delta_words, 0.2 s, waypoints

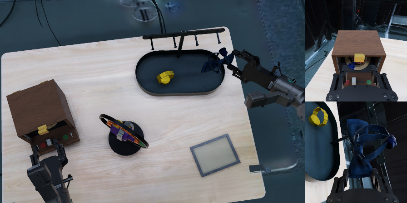R 245 981 440, -75 20 63, 12 -90 43, 49. L -293 964 175, -36 26 90, 93 0 37, 48. Camera 1121, 0 95 30, 100 0 0

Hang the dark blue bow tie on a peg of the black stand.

R right 1 up 3 away 10 tipaway 2 cw 2 tipleft 2 close 42 L right 0 open 1
